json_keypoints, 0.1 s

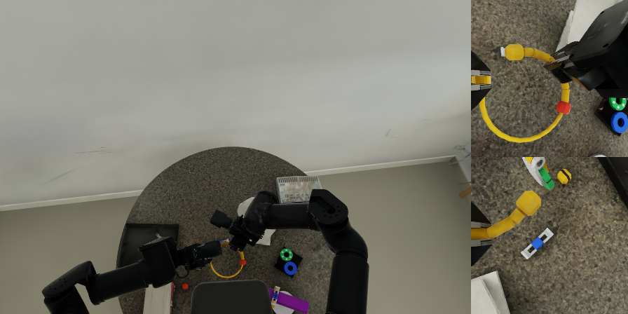R 365 -28 103, -2 20 -98, 86 -50 -12, 12. L 319 78 132, 18 -42 -89, -98 -19 -11, 9. Camera 48 -6 1388, 48 -3 -88, -4 -100 1
{"right": {"points": [367.0, -51.9, 221.0, 350.9, -20.1, 105.3, 378.6, -36.1, 101.5]}, "left": {"points": [297.5, 128.0, 238.6, 305.0, 75.1, 130.2, 333.4, 80.5, 133.4]}}

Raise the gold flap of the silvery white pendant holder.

{"right": {"points": [367.6, -51.0, 221.5, 356.8, -21.8, 105.2, 373.9, -31.7, 102.8]}, "left": {"points": [304.6, 129.1, 239.5, 317.0, 76.9, 131.6, 336.5, 80.7, 133.9]}}
